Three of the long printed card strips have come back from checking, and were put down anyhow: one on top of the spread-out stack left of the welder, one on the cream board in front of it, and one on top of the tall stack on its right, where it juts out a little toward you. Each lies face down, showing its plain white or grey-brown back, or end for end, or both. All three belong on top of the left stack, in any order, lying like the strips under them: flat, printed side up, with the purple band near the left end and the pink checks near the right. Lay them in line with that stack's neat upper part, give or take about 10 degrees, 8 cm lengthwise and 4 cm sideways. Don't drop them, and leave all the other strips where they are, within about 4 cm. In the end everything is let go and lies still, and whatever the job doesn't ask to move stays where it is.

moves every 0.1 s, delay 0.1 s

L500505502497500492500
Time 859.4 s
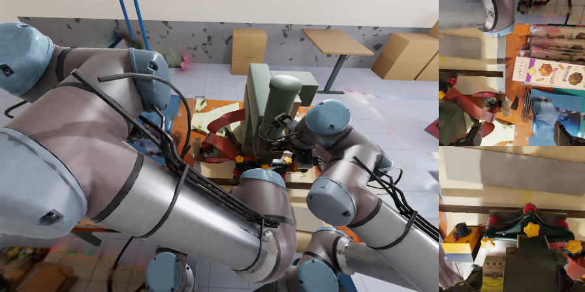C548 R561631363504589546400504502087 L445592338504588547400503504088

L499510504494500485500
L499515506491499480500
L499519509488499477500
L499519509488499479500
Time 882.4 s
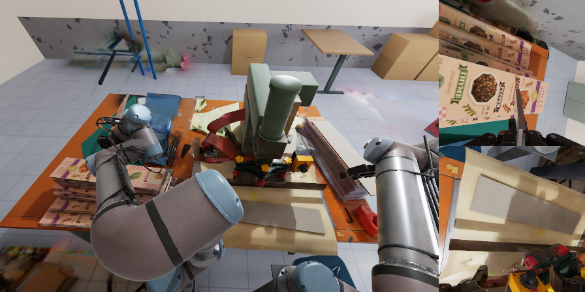C548 R624651348457586526410462478077 L377656380432573507427433490008

R523511498510497497500 L476496505496514497493
R523511498510497496500 L476497506496514497493
R523511497510497496500 L476497506495515496493
R518509498508497497500 L480498505496512497493
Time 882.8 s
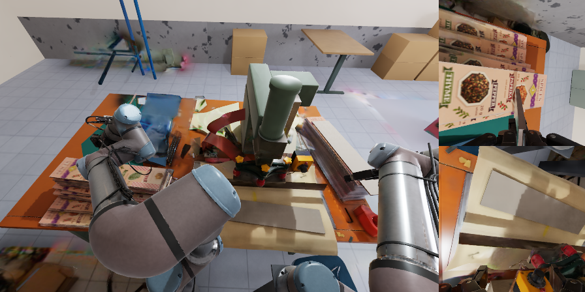C548 R630653348458585532410466472077 L371655381434575512425434500008

R518509497508498496500 L480500505496513496493
R518510497508498496500 L480502506496514495493
R520510497509498495500 L479503506496515493493
R518509497508498496500 L482503506497514493493
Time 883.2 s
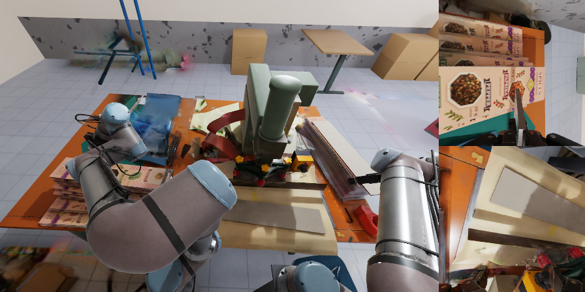C548 R634655347460583538410471468077 L366654382438577516423437511008

R519510497508498495500 L481504506497515492493
R519510496508498495500 L481505506498517492493
R520510496509498494500 L480505507499518491493
R520511496509499493500 L479506507500520492493
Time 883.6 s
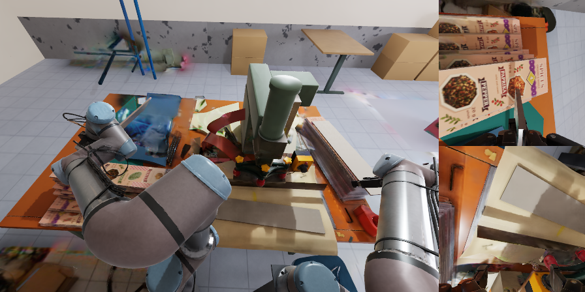C548 R639657346462582543409477465077 L362654383446581522422442522008

R521511496509499493500 L478506507501521492493
R520510496509499493500 L479506506502521493493
R520511495509499492500 L478506506503521495493
R520511495509499492500 L478505506505522497493
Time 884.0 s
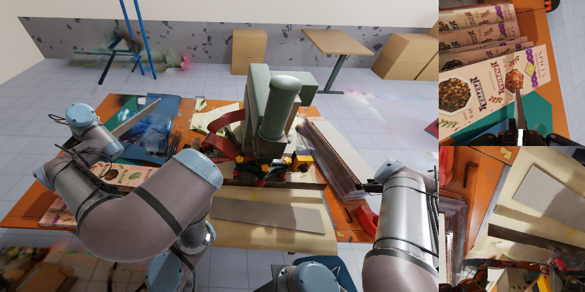C548 R644660346466580549409485462077 L357655385456584531423447535008

R520511495509500491500 L477505505506522498493
R521511495510500490495 L477504505506522500493
R522511494510501490495 L476503504506522501493
R522510494510501489495 L476503504506521502493
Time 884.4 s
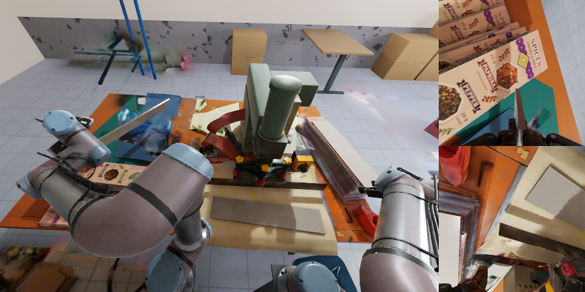C548 R649662345472579555408494461077 L351656386464583542429446546008

R522510494511501488490 L476502503506521503493
R522510494511501487500 L476502502507521504493
R521510494511501487500 L476502502507520504493
R521509493511502485500 L476502501507520505493
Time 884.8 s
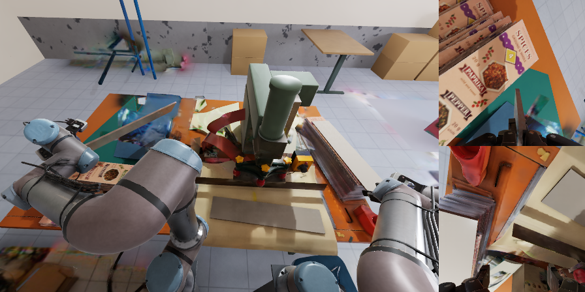C548 R654664343480575562408507462070 L346657386470580552439442555008

R521509492512502484500 L475503500506519505493
R520508492512502483500 L477503500505518505493
R521507491513502481500 L477503500505517505493
R521506490514501478500 L477504500505517504493
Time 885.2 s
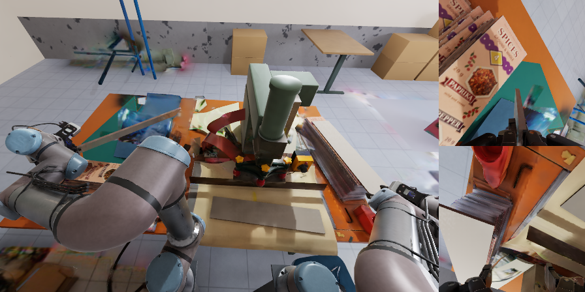C548 R659667342490571570409522465067 L340657386476576560451437560008

R517504492511501482500 L482503500504513503493
R517503491511500479500 L481504499504513503493
R517503490511499477500 L481504499504513503493
R513502492508499481500 L484504499503510502493
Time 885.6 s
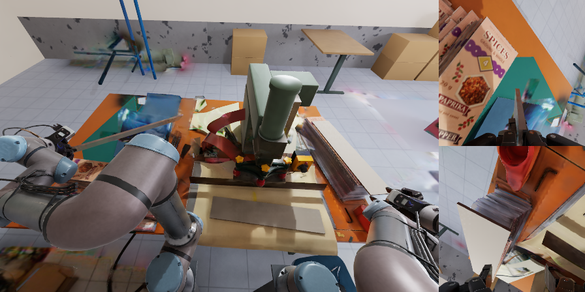C548 R664668340502563577414540469067 L335657386481573565461433564008

R514503491508498478500 L483504499503511502493
R515503490507497476500 L483505499503511502493
R517504490506496473500 L481506499503512502493
R519505489505495470500 L479506499503512502493
